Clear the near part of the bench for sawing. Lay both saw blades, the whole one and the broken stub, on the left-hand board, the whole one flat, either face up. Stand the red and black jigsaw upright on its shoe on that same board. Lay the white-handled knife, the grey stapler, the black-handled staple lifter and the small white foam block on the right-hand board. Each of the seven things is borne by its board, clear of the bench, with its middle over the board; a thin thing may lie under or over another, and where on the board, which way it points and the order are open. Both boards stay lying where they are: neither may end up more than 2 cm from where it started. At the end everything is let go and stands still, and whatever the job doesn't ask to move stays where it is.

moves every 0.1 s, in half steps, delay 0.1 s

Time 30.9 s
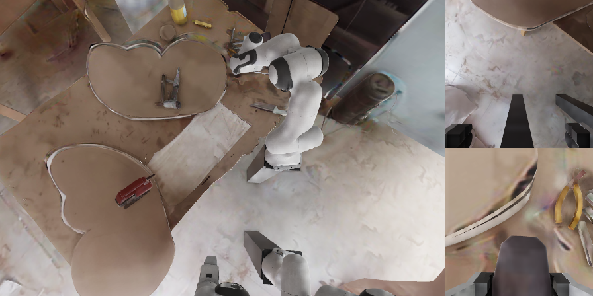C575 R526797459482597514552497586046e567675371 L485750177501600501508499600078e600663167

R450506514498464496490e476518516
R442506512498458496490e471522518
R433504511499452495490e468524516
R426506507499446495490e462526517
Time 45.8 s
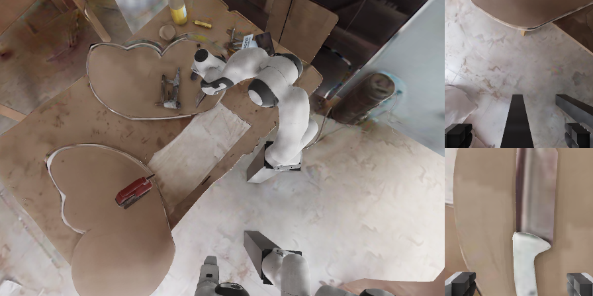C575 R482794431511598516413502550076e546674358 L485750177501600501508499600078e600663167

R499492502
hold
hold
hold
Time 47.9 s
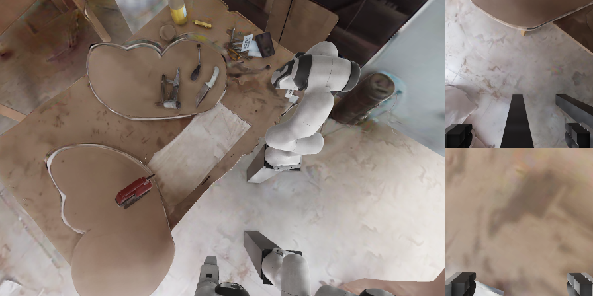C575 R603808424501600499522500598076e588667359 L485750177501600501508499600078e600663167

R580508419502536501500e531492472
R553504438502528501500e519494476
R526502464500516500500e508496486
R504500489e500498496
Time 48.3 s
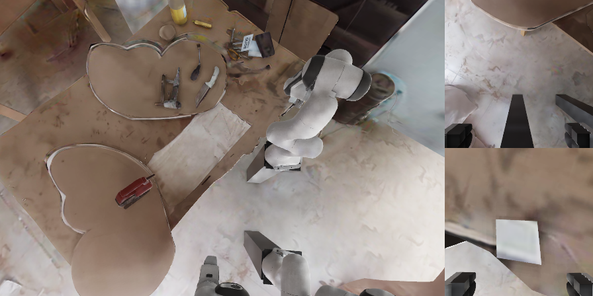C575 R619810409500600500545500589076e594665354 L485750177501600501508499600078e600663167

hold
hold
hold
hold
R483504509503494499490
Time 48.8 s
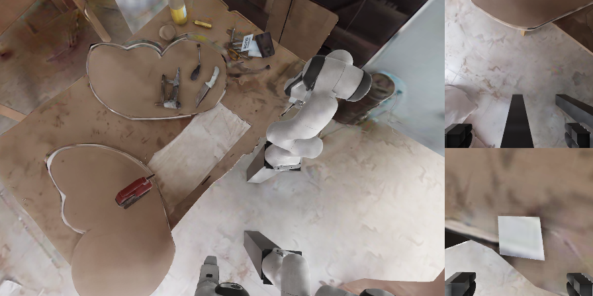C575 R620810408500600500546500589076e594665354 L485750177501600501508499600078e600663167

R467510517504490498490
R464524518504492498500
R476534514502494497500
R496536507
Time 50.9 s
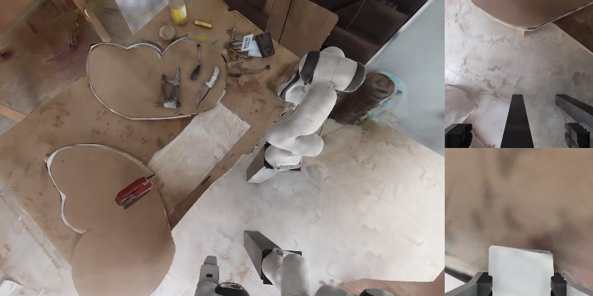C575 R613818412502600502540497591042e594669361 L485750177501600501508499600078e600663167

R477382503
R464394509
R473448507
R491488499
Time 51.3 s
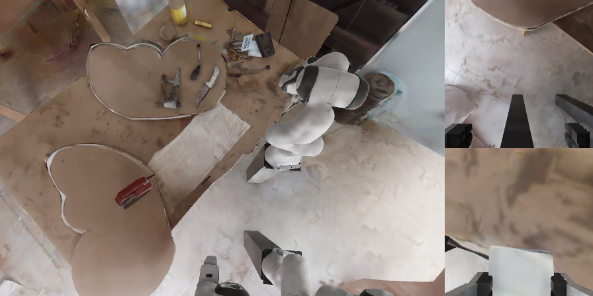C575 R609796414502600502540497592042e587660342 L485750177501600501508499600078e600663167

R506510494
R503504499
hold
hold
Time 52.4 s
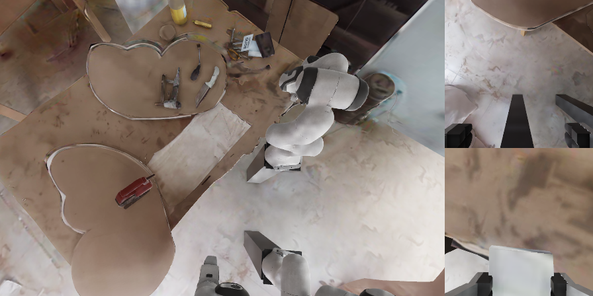C575 R608796415502600502540497592042e586660341 L485750177501600501508499600078e600663167

R450496593500494500490e496516554
R429496613500494500490e491522567
R406496624498494499490e482528573
R383496631498492499490e471534580
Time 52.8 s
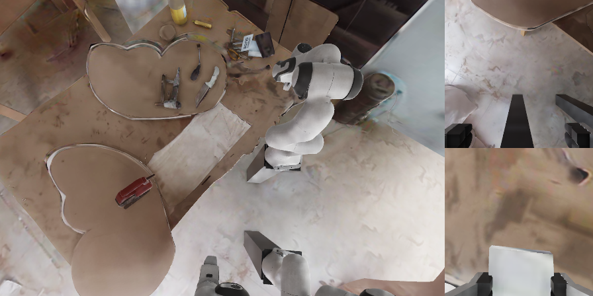C575 R595794434502600503535497594042e583663351 L485750177501600501508499600078e600663167

R357500632498490499490e457542584
R335502623498490499490e445548581
R315504609498492499490e433554574
R301506589499492497490e422558565
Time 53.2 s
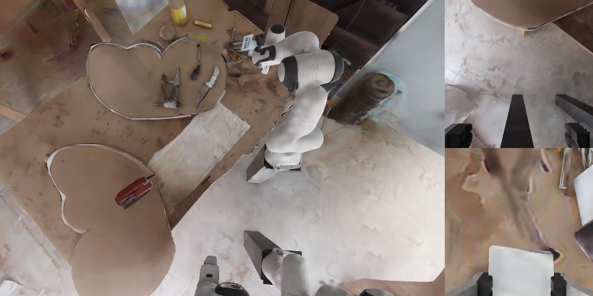C575 R562793460502600503527497596042e574671366 L485750177501600501508499600078e600663167

R294510566499490497490e415562554
R295512544499490497490e413564541
R305512527502492497490e414562531
R321512508502494497490e422560519
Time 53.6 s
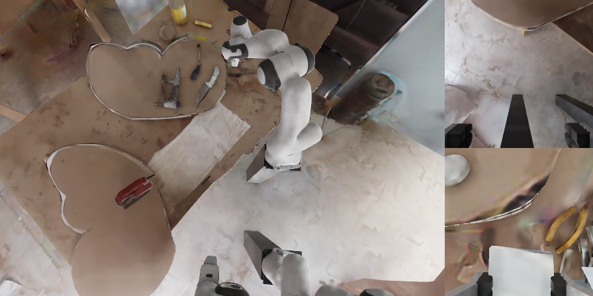C575 R517795471502600503520497598042e557683376 L485750177501600501508499600078e600663167

R345512495502496497490e429554509
R374510489501496498490e441546505
R411508489e458534501
R452506495499498497490e476522502
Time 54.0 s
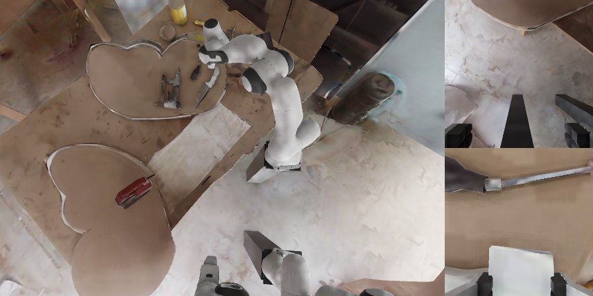C575 R485797469502600504516496599042e543693378 L485750177501600501508499600078e600663167

R487504502e492510502
R503502506
R505504503
R502504501
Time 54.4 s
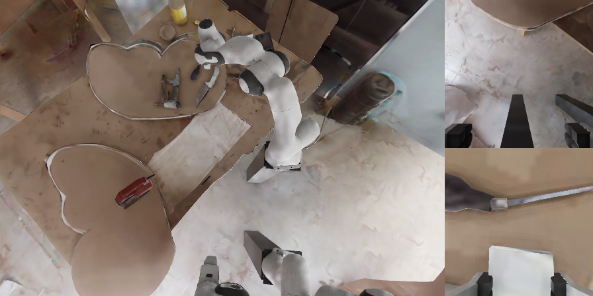C575 R481797468503600503515497599042e541695378 L485750177501600501508499600078e600663167

hold
hold
hold
R490528506
R478552510
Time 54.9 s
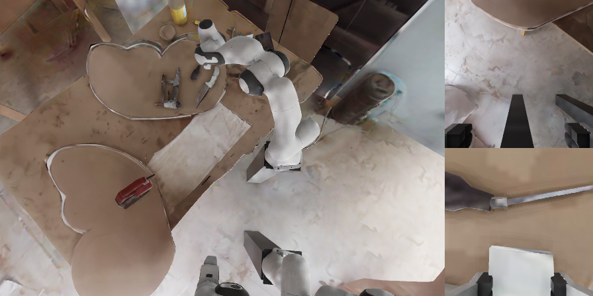C575 R481798468503600503515496599042e541696379 L485750177501600501508499600078e600663167

R481546509
R494520506
R503494502
R503498499
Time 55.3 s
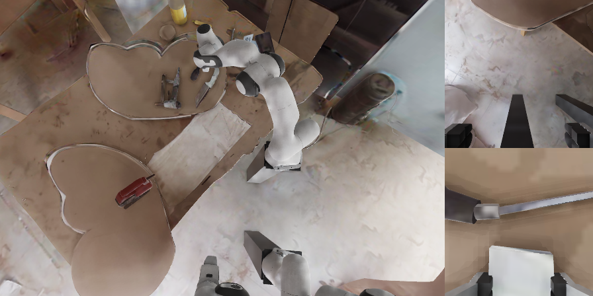C575 R478805470503600504515496599042e538702381 L485750177501600501508499600078e600663167

R501506498500500500524
R500504500500500500524
R500500500500500500523
R500498500500500500505
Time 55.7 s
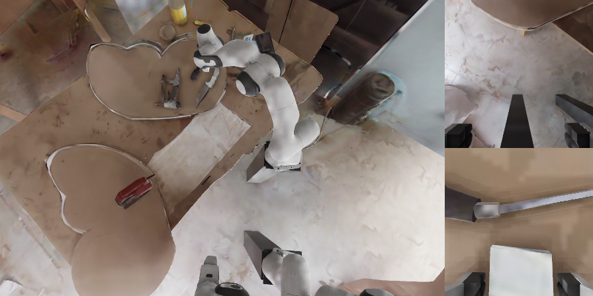C575 R478805470503600504515496599063e538701381 L485750177501600501508499600078e600663167

R500486500
R500476500
R501436498500500500513
R502406497500500500513
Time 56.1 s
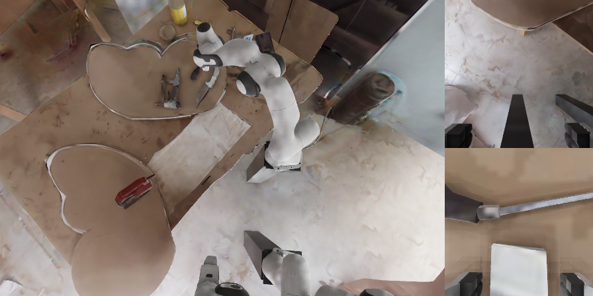C575 R478801470503600504515495599067e539699380 L485750177501600501508499600078e600663167

R502388497498500499508
R503396495
R501450498
R499490497
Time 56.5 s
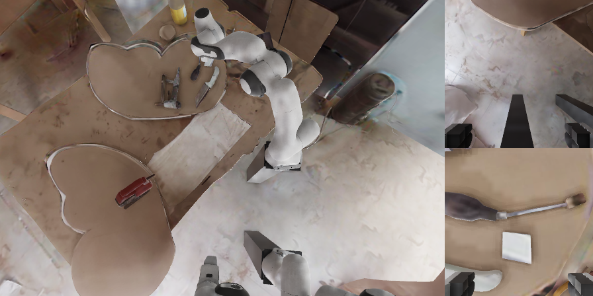C575 R478780470503600504515495599078e542691375 L485750177501600501508499600078e600663167

R498512499
R499504502
R500496500
hold
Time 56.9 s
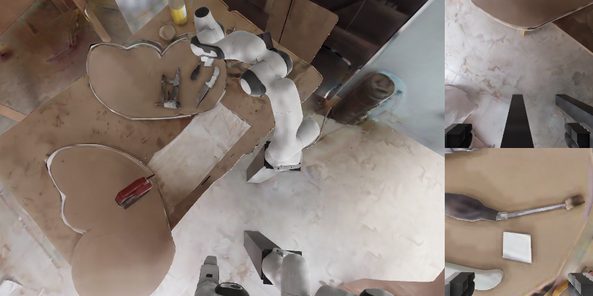C575 R478780470503600504515496599078e542691375 L485750177501600501508499600078e600663167

hold
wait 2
L496500502500504500500e496498500
L487502513500512500500e483492497
L471506529500524500500e462486494
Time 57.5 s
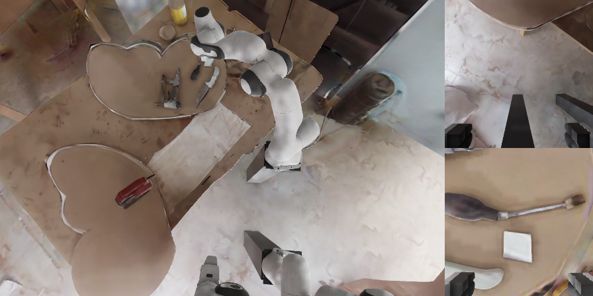C575 R478780470503600504515496599078e542691375 L484750177501600501510498599078e598663167

L456512546500534500500e439478494
L447516559500544500500e423476496
L443522573500554500500e411478501
L438530589500560500500e399482510
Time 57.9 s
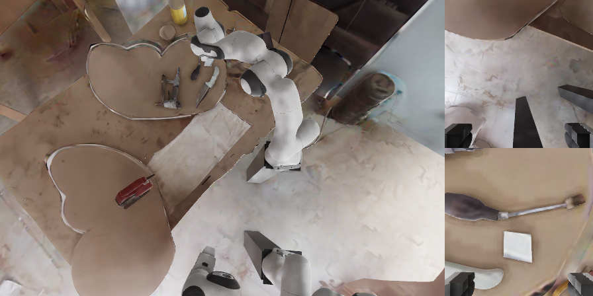C575 R478780470503600504515496599078e542691375 L476752188501600501539498592078e586659166

L436540604500566500500e388488520
L440550618500572500500e383496533
L447560629502574501500e385506546
L456572637502576501500e387516559
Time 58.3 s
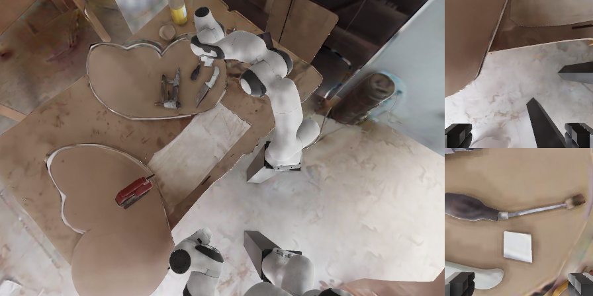C575 R478780470503600504515496599078e542691375 L464762212501600501581499559078e563658172

L470582645502576501500e393526571
L483590650500576500500e401538581
L497596647500574500500e416546587
L509600638500572500500e432554592
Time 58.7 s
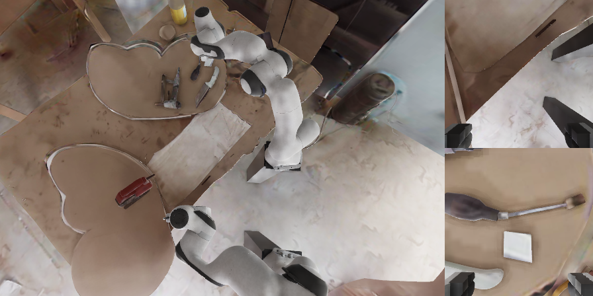C575 R478780470503600504515496599078e542691375 L461780243501600501600499503078e542664187

L521600626502568501500e445558589
L529594612502562501500e460558583
L535588597500554500500e472556574
L536578581500546500500e482552566
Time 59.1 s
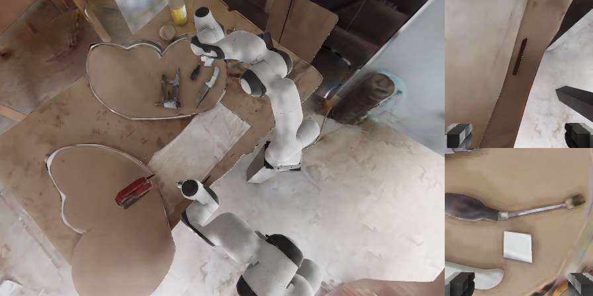C575 R478780470503600504515496599078e542691375 L467801269501600500589499454078e531675205

L530564564502538501500e489544554
L523546544501526503500e495532536
L513526522500514500500e498518520
L503508506e499506506
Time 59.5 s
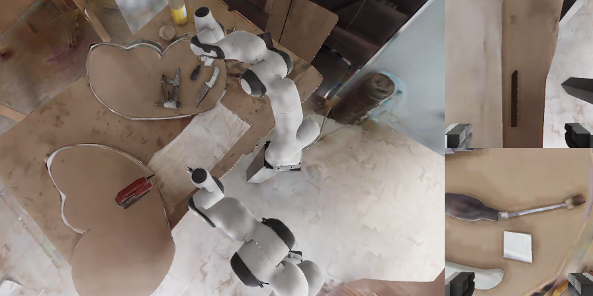C575 R478780470503600504515496599078e542691375 L474814281501600500575499433078e529684215

hold
hold
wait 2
L513512501500500500460
L527526502500498500460
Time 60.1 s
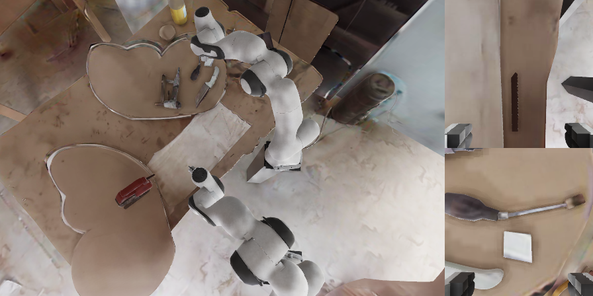C575 R478780470503600504515496599078e542691375 L474814282501600500574499432071e528685216

L526542504500498500460
L514546504502500501474
L502532501
L499518502
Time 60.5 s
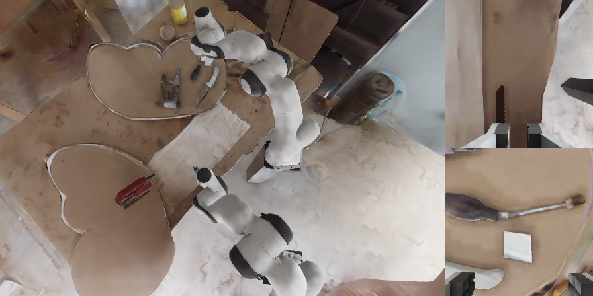C575 R478780470503600504515496599078e542691375 L479822282501600500574499433014e528687219

L499506502
L499506502
L500508500
L499508502
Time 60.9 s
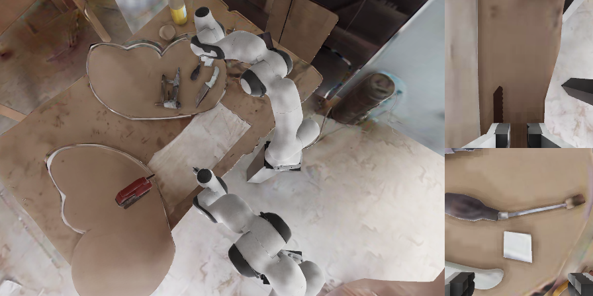C575 R478780470503600504515496599078e542691375 L479824282501600500574499433014e527689219

L499508502
L499508502
L503506499
L505506496
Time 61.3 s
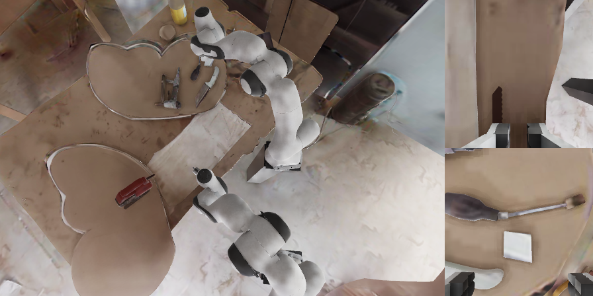C575 R478780470503600504515496599078e542691375 L479824282501600500574499433014e527689220

L508506495
L510506492
L512506491
L512506491
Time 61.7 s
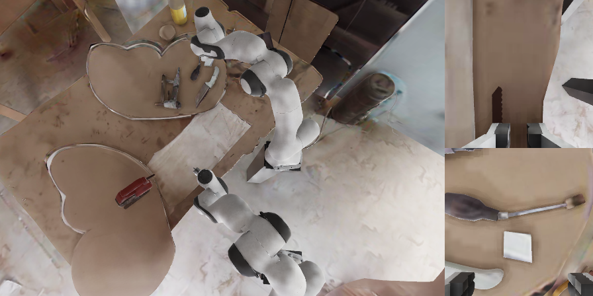C575 R478780470503600504515496599078e542691375 L479825281501600501574500433014e527689219

L509494493
L505484496
L477452500500498500506
L450428503500498500506
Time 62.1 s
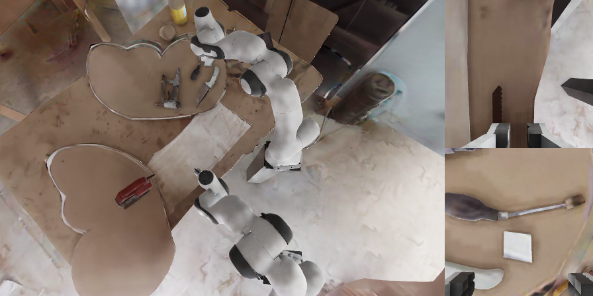C575 R478780470503600504515496599078e542691375 L480822280501600501574500433014e528687218

L461450500498500499505
L491490499
L512516503
L503506502
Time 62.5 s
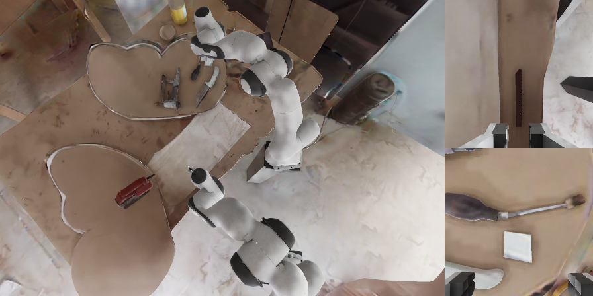C575 R478780470503600504515496599078e542691375 L474814280502600500574499433017e529684215

L497496498
hold
L502502501
L502502501
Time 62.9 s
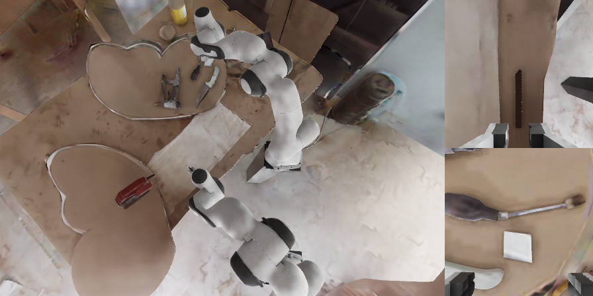C575 R478780470503600504515496599078e542691375 L474814280501600500574499433017e529684215

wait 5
L502504504
L506508506
L509510508
L508510510
L505506508
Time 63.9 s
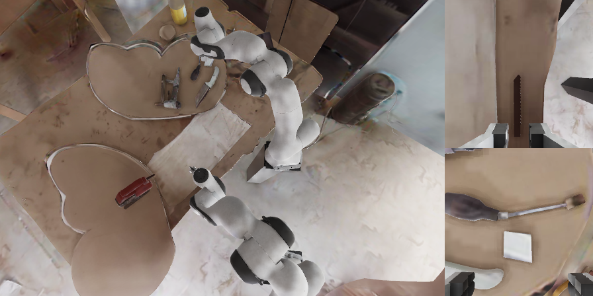C575 R478780470503600504515496599078e542691375 L476816281501600500574499433017e529685216

L502508504
L503512502
L504514505
L504514505
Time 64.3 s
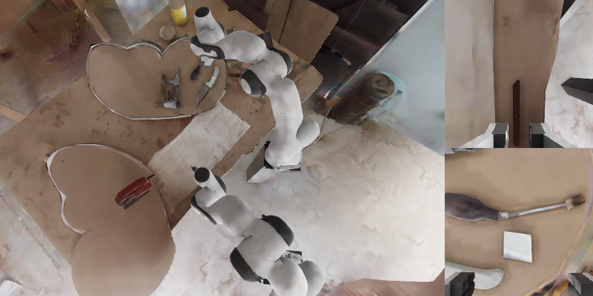C575 R478780470503600504515496599078e542691375 L477818282501600500574499433017e528686217

L501510505
L501510503
L501512503
L502514501
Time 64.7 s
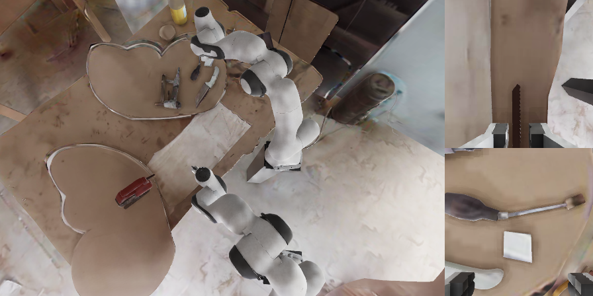C575 R478780470503600504515496599078e542691375 L477820283501600500574499433017e528688219

L499516502
L499510502
L499508502
L499508502
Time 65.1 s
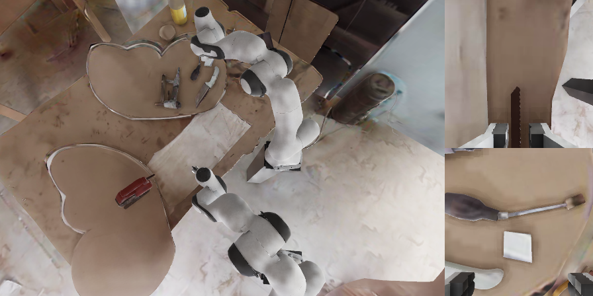C575 R478780470503600504515496599078e542691375 L477823283501600500574499433017e527689220

L499510502
L499508502
L500504500
L500502500
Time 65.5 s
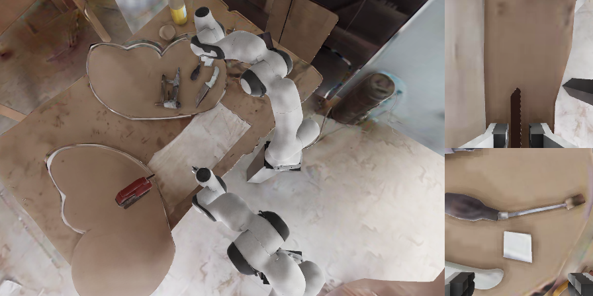C575 R478780470503600504515496599078e542691375 L477825283501600500574499433017e527690220

L500504500
L500506500
L500500500
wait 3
L500502500500500500496
hold
L500504500500500500493
L501506498
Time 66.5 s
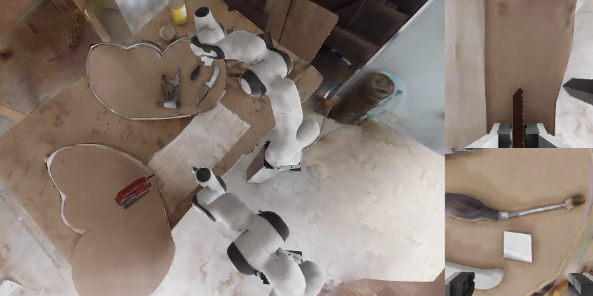C575 R478780470503600504515496599078e542691375 L477825283501600500574500433010e527690220

L501506498
L501506498
L501508498500500500490
L501508498500500500490
L501482498498500499493
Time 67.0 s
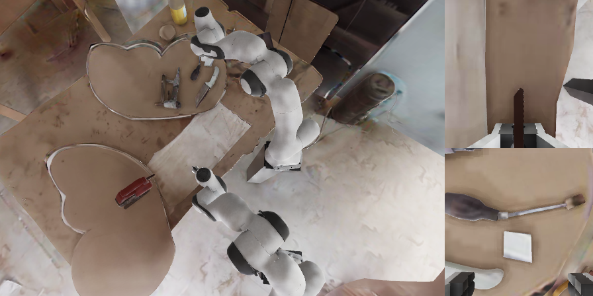C575 R478780470503600504515496599078e542691375 L477825283501600501574500433008e527690220

L501456498498500499493
L495412488500500500493
L490390478
L493434477
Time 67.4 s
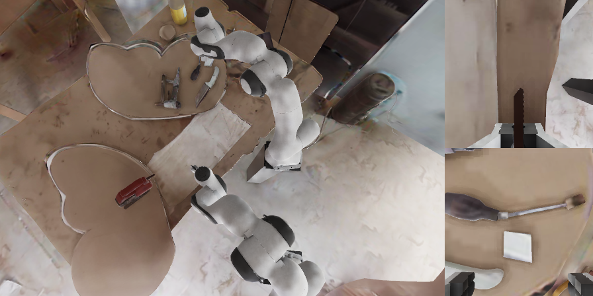C575 R478780470503600504515496599078e542691375 L476813283501600501574500433007e529685217

L499486490
L503516502
L500504504
L497492501
